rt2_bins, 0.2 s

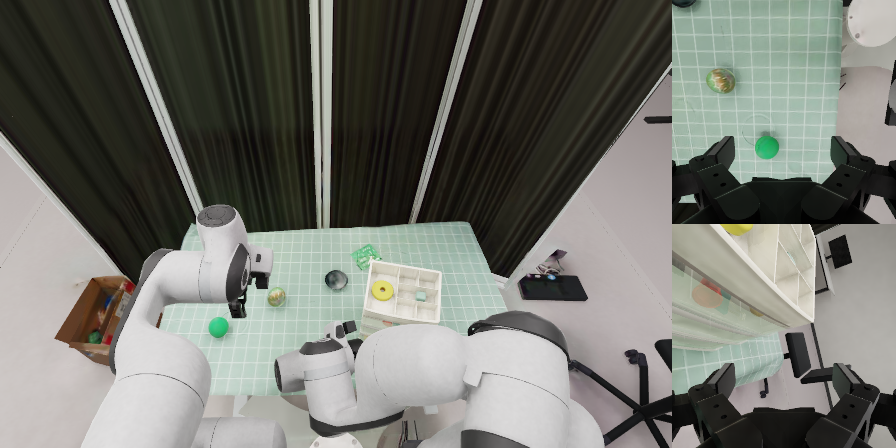R 252 -135 221, 34 -88 -34, -19 -42 89, 85. L 335 256 318, 2 2 -100, -100 -1 -2, 85. Camera -112 49 1133, 65 -3 -76, -1 -100 2

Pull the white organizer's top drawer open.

0 130 132 117 112 131 153 0 128 128 128 128 128 128 0
